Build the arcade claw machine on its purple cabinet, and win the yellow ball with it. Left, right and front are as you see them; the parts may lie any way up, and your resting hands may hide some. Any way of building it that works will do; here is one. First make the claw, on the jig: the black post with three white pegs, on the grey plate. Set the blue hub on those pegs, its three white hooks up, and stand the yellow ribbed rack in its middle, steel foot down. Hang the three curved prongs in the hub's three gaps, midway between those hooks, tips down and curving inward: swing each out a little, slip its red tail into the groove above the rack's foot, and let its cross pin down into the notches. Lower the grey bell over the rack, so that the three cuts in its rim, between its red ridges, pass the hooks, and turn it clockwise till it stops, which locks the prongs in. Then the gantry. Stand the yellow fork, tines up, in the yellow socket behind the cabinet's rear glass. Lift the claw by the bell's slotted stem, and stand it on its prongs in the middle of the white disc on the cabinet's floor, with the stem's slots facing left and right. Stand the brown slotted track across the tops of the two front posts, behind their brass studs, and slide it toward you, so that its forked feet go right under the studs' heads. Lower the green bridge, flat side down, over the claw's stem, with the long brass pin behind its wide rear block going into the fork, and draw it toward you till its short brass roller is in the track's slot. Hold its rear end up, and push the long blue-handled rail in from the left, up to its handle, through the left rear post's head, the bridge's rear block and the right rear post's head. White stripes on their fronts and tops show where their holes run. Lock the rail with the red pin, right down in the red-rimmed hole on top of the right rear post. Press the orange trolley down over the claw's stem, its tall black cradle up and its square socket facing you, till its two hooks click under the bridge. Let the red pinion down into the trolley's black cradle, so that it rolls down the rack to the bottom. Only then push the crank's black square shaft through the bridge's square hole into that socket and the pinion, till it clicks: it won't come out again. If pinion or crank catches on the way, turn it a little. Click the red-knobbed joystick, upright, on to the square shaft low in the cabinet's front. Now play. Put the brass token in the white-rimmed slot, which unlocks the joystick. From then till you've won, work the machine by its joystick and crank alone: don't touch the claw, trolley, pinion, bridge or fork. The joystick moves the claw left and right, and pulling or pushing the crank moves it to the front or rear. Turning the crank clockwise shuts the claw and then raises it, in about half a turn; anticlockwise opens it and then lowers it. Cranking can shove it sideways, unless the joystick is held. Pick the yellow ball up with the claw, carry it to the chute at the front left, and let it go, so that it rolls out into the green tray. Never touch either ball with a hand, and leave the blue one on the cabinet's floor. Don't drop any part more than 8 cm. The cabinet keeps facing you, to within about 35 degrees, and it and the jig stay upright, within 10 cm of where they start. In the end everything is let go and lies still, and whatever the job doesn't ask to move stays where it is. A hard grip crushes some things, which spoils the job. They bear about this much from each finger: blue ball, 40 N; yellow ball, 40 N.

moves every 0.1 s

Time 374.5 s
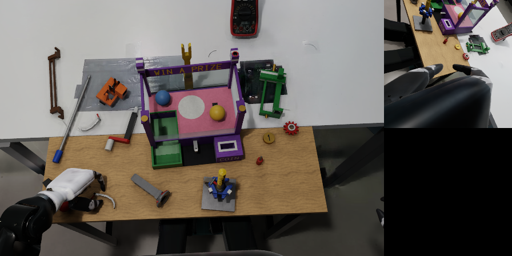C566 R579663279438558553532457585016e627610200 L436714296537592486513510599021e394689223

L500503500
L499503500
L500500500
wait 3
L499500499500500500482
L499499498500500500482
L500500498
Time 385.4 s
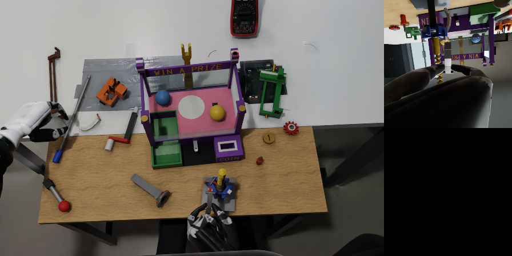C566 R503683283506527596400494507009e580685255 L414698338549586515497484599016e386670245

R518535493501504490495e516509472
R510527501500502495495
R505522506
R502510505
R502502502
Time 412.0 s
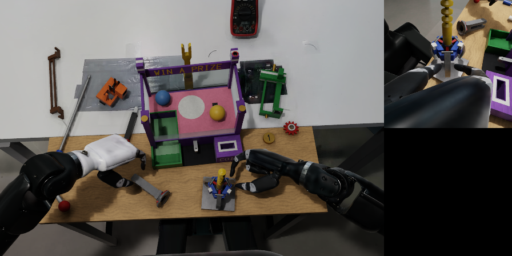C566 R517698301422552464458499591020e605664254 L461694303529593478559501581034e391671252

hold
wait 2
R502495502
R504489504
R509477507
R513467511
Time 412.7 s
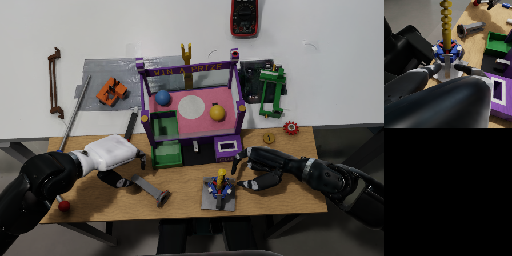C566 R517696301422551463457501591020e605662255 L461694303529593478559501581034e391671252

R511476510
R505489505
R501497500
hold
hold
hold
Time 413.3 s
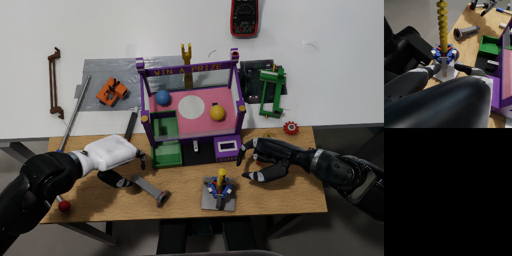C566 R520689304422552464458499591021e607658255 L461694303529593478559501581034e391671251

hold
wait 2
R508497495501504503500 L504504496
R517494491502508505500 L509509493
R532491485503515506500 L515514488
R541488482503519507500 L519517485
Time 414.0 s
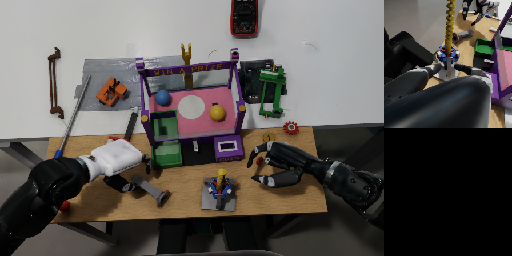C566 R527684301414546477471492595021e614656246 L464697301528593478559501581034e393674251

R548487477504521505500 L517520487
R551487475504523503500 L512522491
R551485472505523499500 L506521495
R551486472505522497500 L503519497e508516490
R551486472505521494500 L502511499e508513492
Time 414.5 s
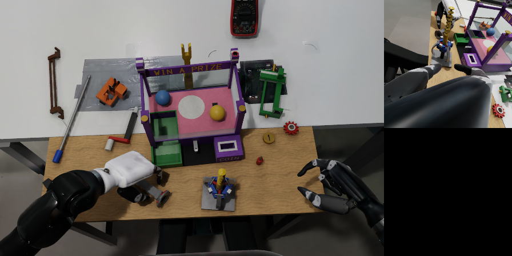C566 R550674293412544517509479597021e626642221 L469706298528593478559501580034e396680247

R551486472505520491500 L502504499
R547486472505518489500
R545488473505515488500
R538491476503512488500
R533495478501509488500
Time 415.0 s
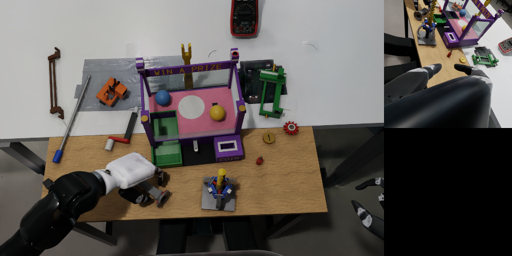C566 R570666284427551546531465588021e629616211 L469707297529593477559501581034e397681247

R524496483501506490500
R519498486500504491500
R513498490500502494500 Le503505498
R510497493500501496500 Le504505497
R505494499502500498500
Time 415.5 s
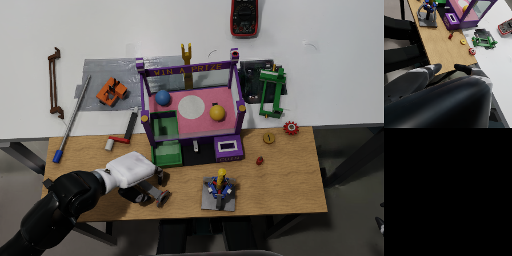C566 R580667276439561550533463587021e625600217 L469707298529593478559501581034e398682246

R499485508507499499500
R497487508506499500500
R497490506505499501500
R498495503
R499497501
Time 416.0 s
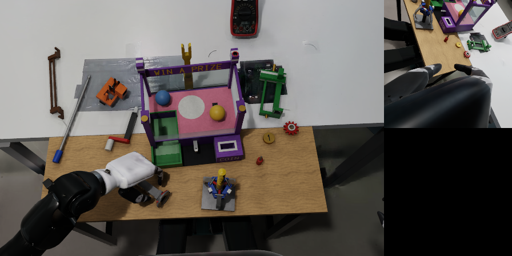C566 R580663278439559552533459585021e625599216 L469707298529593478559501581034e398683246

R499497501
R500498501
hold
hold
hold
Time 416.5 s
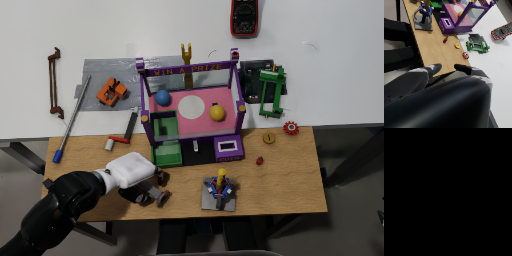C566 R580663279438558553532457585021e625599216 L469707298529593478559501581034e399683246

hold
L500503499
L501506499
L502506499
L502506499
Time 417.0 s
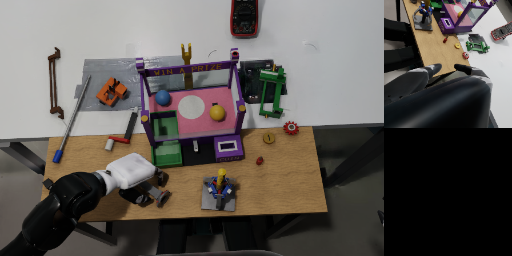C566 R580663279438558553532457585021e625599216 L469708298528593478559501581034e399683246

L502506499
L502506498
L502504499
L502501500
hold
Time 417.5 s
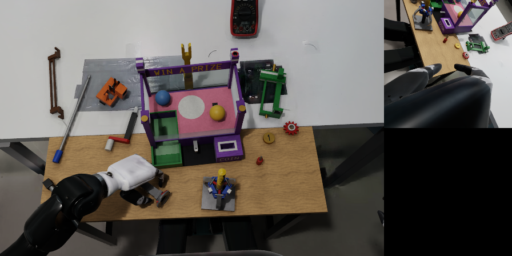C566 R580663279438558553532457585021e625599216 L469710297528593478559501581034e399684245

hold
hold
L500499499501500500464
L499499498501500500464
L498499499501500500488
L499499500501500500487
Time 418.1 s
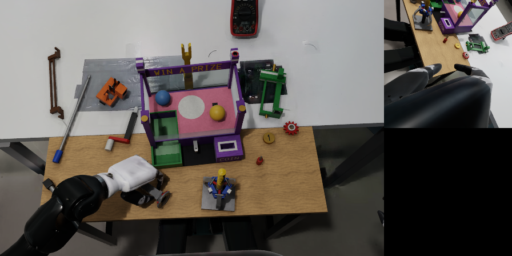C566 R580663279438558553532457585021e625599216 L470710297529593478559501581017e399685244

L499499500501500500487
hold
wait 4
L500491501
L499481503
L494477503508495501490
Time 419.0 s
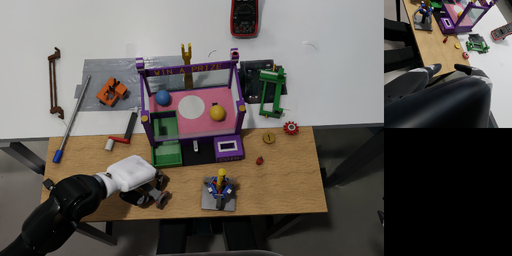C566 R580663279438558553532457585021e625599216 L469708296528593478560501580017e398684245

L489475506517490502490
L486485502523489504490
L486494501527489505490e507527457
L486500498528491507490e515533449
L490504496527492507490
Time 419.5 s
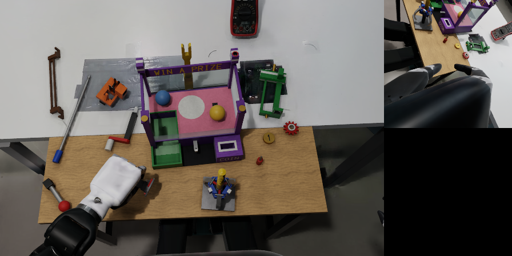C566 R580663279438558553532457585021e625599216 L460700301515594532545465582017e399691229

L487504498527495510490
L485506498527498512490
L485508499526501515490e506510455
L483510500524502517490e505507460
L483509501522504518490
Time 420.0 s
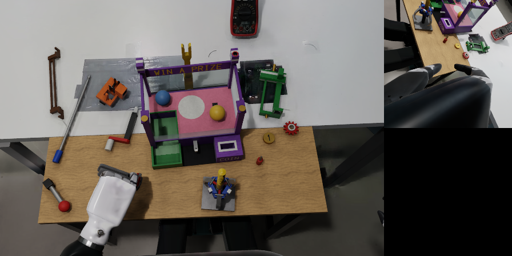C566 R580663279438558553532457585021e625599216 L454699302494566575558441557017e401696210

L481507503521507520490
L480505506519509523490
L479503507518511524490e482487499
L480502508515513525490e479484504
L478502508513514526490
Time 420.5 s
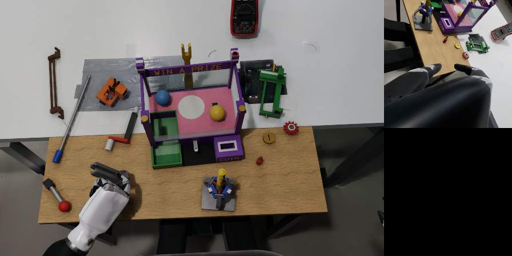C566 R580663279438558553532457585021e625599216 L446700304491535593588458524017e392689208

L477501509510516528490
L478499510508517528490
L480504510505515526490
L483511509503514523490e484478519
L490516505501508513490
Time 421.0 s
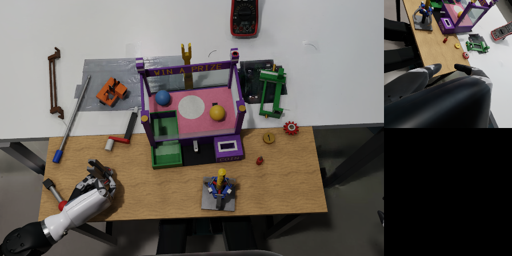C566 R580663279438558553532457585021e625599216 L438702307505524597600496496017e381677215

L496518503500502504490
L500512500
L502505500
hold
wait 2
L501503501
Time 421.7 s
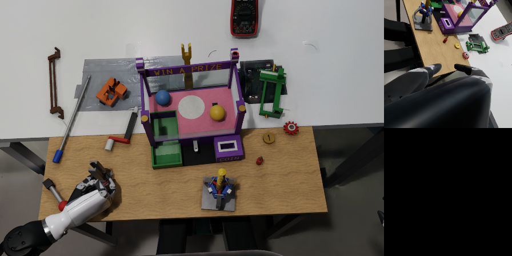C566 R580663279438558553532457585021e625599216 L437706307506524597600500494017e381678216

L501506499499499500490
L501506499
L501505499
L500505500
L500504500
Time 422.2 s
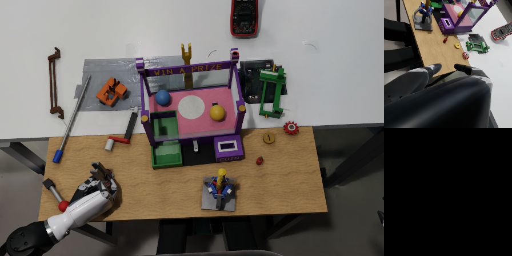C566 R580663279438558553532457585021e625599216 L437708307505525597600500494017e382679216

L500503500
hold
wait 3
L500499501500499500526
L500498503500500500526
L500499502500500500518
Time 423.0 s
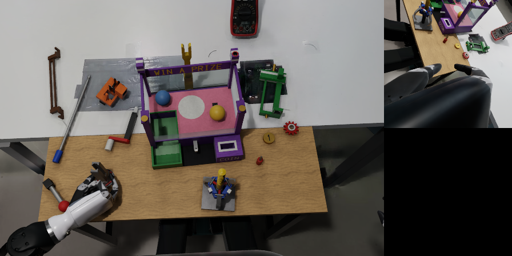C566 R580663279438558553532457585021e625599216 L437708307505525597600500495032e382679216

L500500501500500500506
L499498496
L498495491
L498488480
L497483471
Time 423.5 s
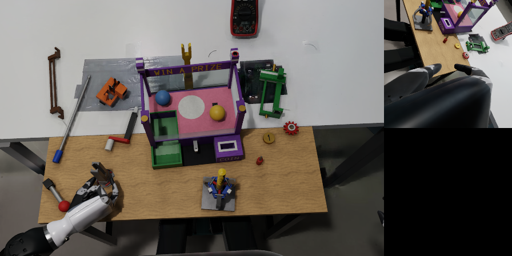C566 R580663279438558553532457585021e625599216 L438705302505524597600499495034e381677213

L497488479
L498497491
L498501499
hold
hold
hold
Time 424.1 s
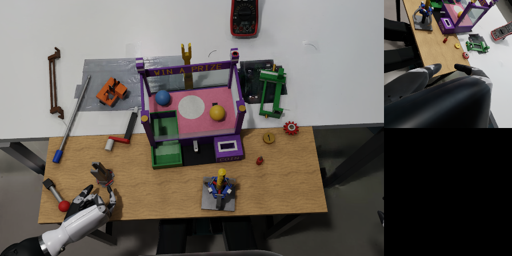C566 R580663279438558553532457585021e625599216 L437704298505525597600500494034e379674209

hold
hold
L500490506501496495508
L500480511502492490508
L498468516502486483506
L497461518501482477500
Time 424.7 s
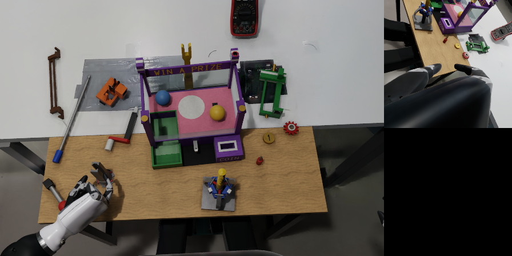C566 R580663279438558553532457585021e625599216 L436694304495524597598482510038e381677209

L493462517499480474500
L490466514497480473500
L489475509493481472500
L489481506491482472500
L492491500487483473500e523521499
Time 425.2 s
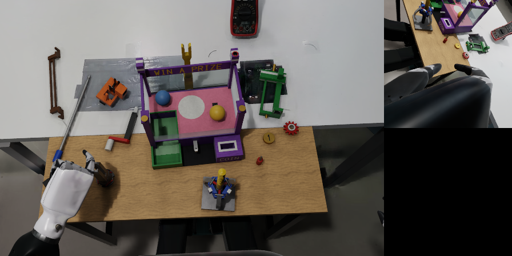C566 R580663279438558553532457585021e625599216 L430682309476543587569444546038e389686208

L495497497485485473500e523520500
L500506493482488474500
L503512492479490475500
L501522494477493477500
L498530498476495478500
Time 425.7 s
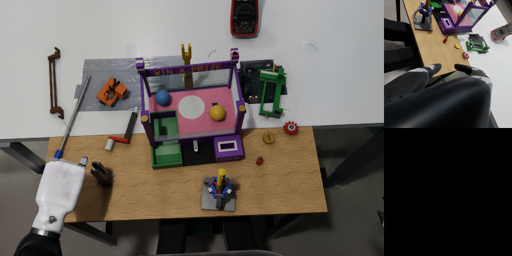C566 R580663279438558553532457584021e625599216 L430690305491580559533446578038e395692210

L495534499475496478500
L494532499475496478500
L494524500477496477500e503501511
L494517501479497476500e504502511
L497506503482497473500
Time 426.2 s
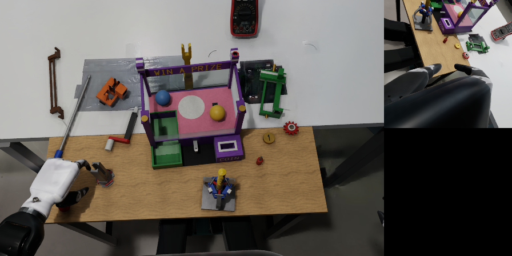C566 R580663279438558553532457584021e625599216 L430703304525593525513471595038e396692214

L498499504484496471500
L497488507487496470500
L498482509488496468500
L497476511492496469500
L498474512494496471500
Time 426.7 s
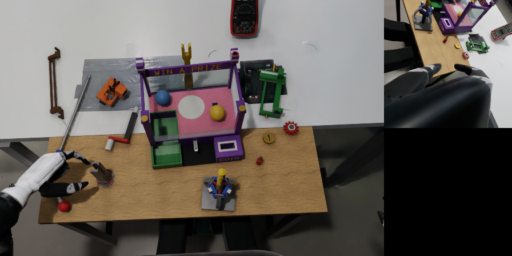C566 R580663279438558553532457584021e625599216 L430695306575566507499490600038e397692220

L505487509496496483500
L512501506498498493500
L511505503
L505503502
L500501502
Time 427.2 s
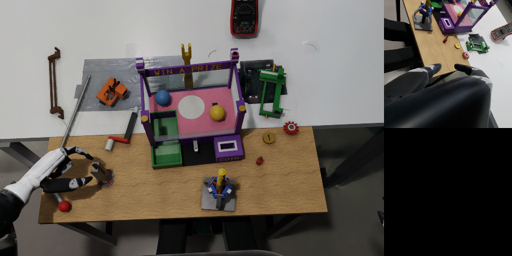C566 R580663279438558553532457584022e625599216 L433693308582557507496493600038e400694222

L499501502
L499501502
L499501502
hold
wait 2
L503503500
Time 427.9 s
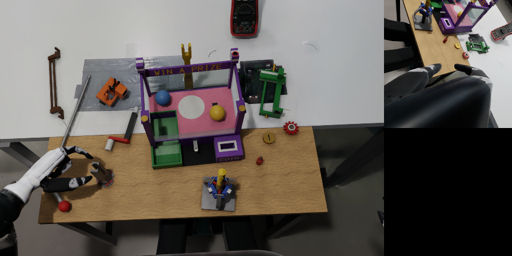C566 R580663279438558553532457584022e625599216 L433693308582557508495493600039e400694222

L505505499500499500500
L506506498
L506505498
L507505498500499500500
L507504498
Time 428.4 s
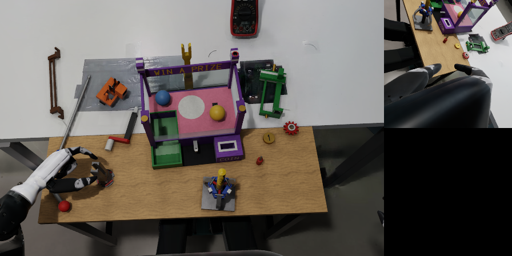C566 R580663279438558553532457584022e625599216 L436695308581557510494492600039e402695222

L505502498
hold
hold
hold
L499500498500500500460
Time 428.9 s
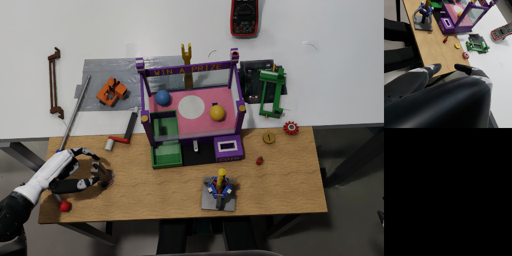C566 R580663279438558553532457584022e625599216 L436696308581557510494492600032e403696221

L499500497500500500460
L499499498500500500480
L499500499500500500480
L500500499500500500480
hold
R483503495500492501540 L499491500
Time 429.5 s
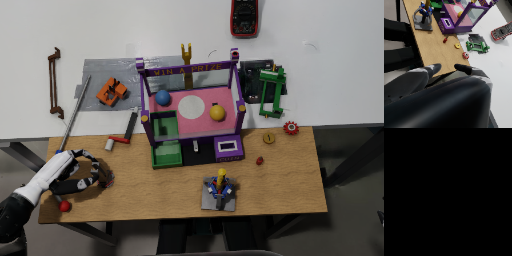C566 R580663279438558553532457584022e625599216 L437696307581557510494492599025e403696221

R466507490501484503540 L498482502
R453510482502477504540 L506471502502504500490
R448510478504474505537 L512464503504506500490
R449511474505473504526 L527462503508512499490
R450512471505473503510 L538463503510517498490
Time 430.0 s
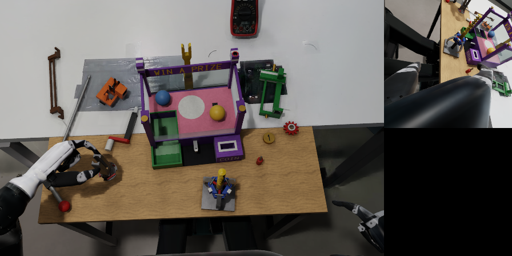C566 R556668267419554523495454589089e628613215 L442683308583556505503487599025e401693228

R453513467506473501500 L544463500511521497490
R455513466508473500500 L545462497510521496490
R458518464510473497500 L543462494508521495490
R460521463512472496500 L542461491508521494490
R463526464514472494500 L539460489506519493490e503484532
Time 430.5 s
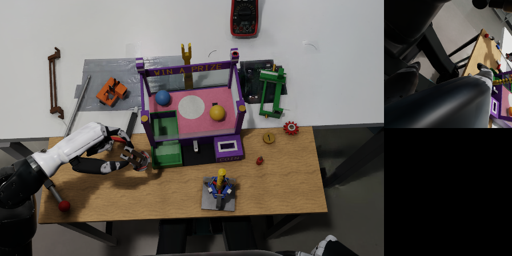C566 R536678248419559491451443566090e629632215 L463665306585549482535472589025e406689244

R465529465516473492500 L537458488504518492490e502482531
R469535471520475489500 L535459491502514493490
R471538477522476487500 L537458493500511493490
R474542489524480485500 L542459491497509494490
R475542497526483485500 L543460490497508495490e515479532
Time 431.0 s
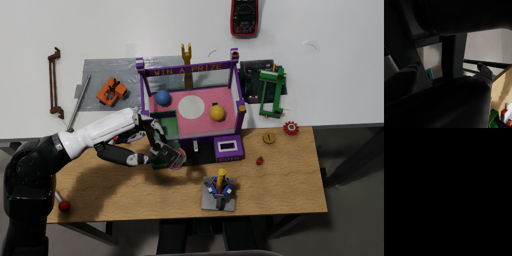C566 R524698236443581488418445516090e623654220 L481646302585538464548468582025e410682258

R476540511528487485500 L535469492498506497490e508479526
R476537520529490485500 L527481494498504501490
R477530532530495484500e474537526 L520487495498502502490
R477525538531498485500e471534527 L518490495498501503490e465454514
R478512550533502487500 L515493496499500505490e468451514
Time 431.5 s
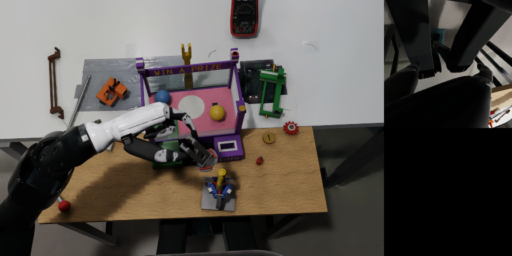C566 R516715249470590531405475482090e611672229 L494637299584534458552473581025e405667267

R478504555532506488500 L515494496500501505490
R480492556531510490500 L516495495499500506490
R481485555529512491500e464526524 L517497495498498507490e484439516
R485477549527513493500e466520524 L516499495500498510490
R487471546526514495500 L516498495500499510490
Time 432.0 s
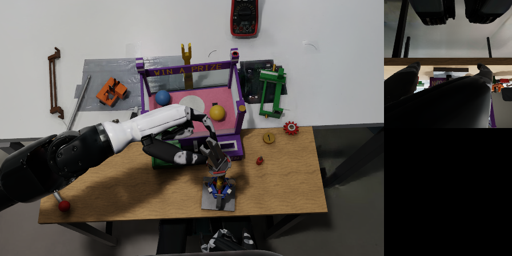C566 R510710276497564576400500496090e596684237 L502637298581541458552482584025e398643274

R491478538520512498500 L514501496500497510490e501438512
R493490531514510499500 L510505498501496512490e503436509
R499505521508506500500e490503509 L506507499503495513490
R501515512503502500500e498499506 L506508499503494513490
R502512505 L504513498502497508490
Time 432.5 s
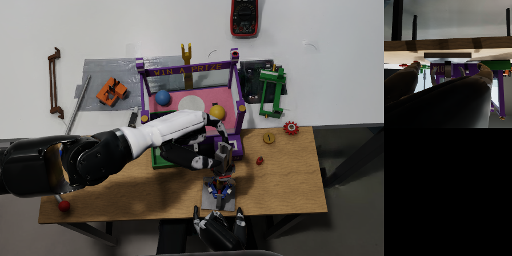C566 R507709287506550586400501507090e589688240 L506640297576553464547492588025e401619278

R501504502 L502515498502500504490
L501510499e503493501
L501505498e502491500
hold
L501497500
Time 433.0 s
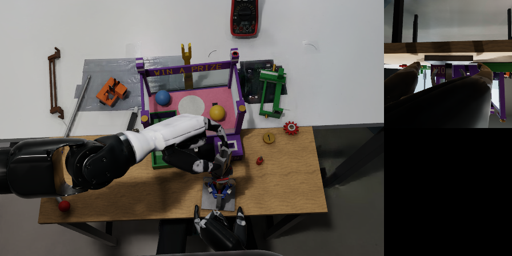C566 R508711287507550586400502507090e589688240 L507645297574557465547493588025e402615278

L501497500
L500498500
L500498500
hold
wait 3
R500501503
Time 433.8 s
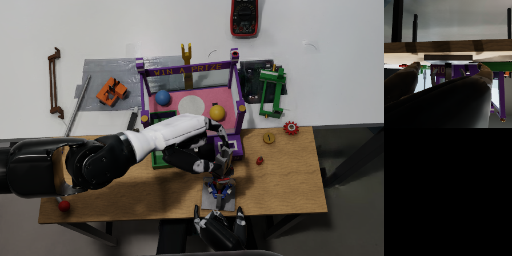C566 R508710287507550586400501507090e589688240 L507644297574557465547493588025e402614278

R500502506
R500503508499501501500
R500502507
R500504504
R499506501
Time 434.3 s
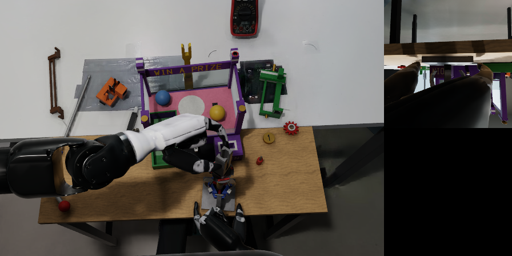C566 R508712290507550586400501507090e589688241 L507644297574557465547493588025e402614278

R500507500
R500506500
R500504500
R500502500
hold
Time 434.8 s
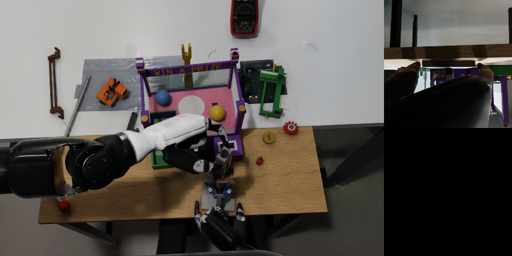C566 R508713290507550586400501508090e589688241 L507644297574557465547493588025e402614278

hold
hold
R501500499500500500460
R503500499500500500460
R502500500500500500460
R501500500500500500460
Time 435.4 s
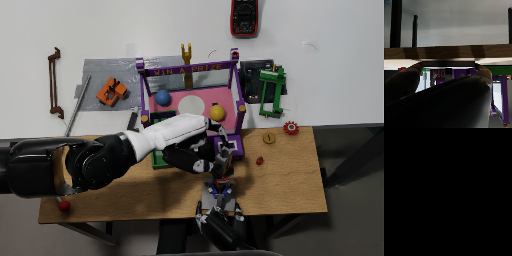C566 R508713290507550586400501508080e589688241 L507644297574557465547493588025e402614278

R500500500500500500460
hold
L500503500
L501506501501499500490
L501508501
L500507500e505487500
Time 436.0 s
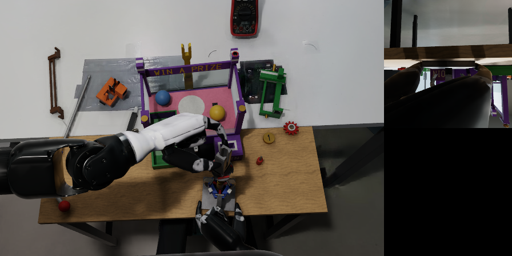C566 R508713290507550586400501508080e589688241 L507645298575557467546492589025e402615278

L501508499e506483500
L501507500502500501490
L501506500
L501507500e506491501
L501508500e508488502
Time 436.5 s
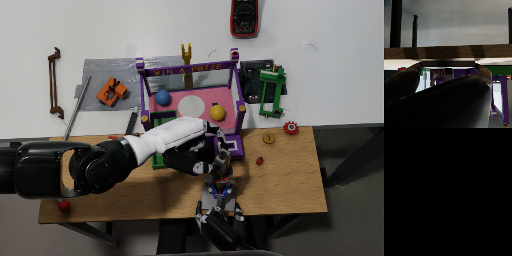C566 R508713290507550586400501508080e589688241 L507649297575557467546491589025e404610278

L501507500
L501504501
L501501501
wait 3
L501511500
L501522500
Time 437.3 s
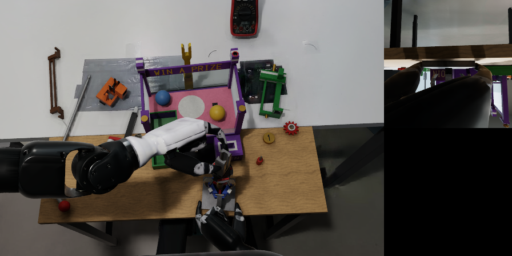C566 R508713290507550586400501508080e589688241 L507651298575558468546490588025e406609279

L501530499
L500532499e507514506
L499532501e508512506
L495537503498498505490
L493541503498498507490
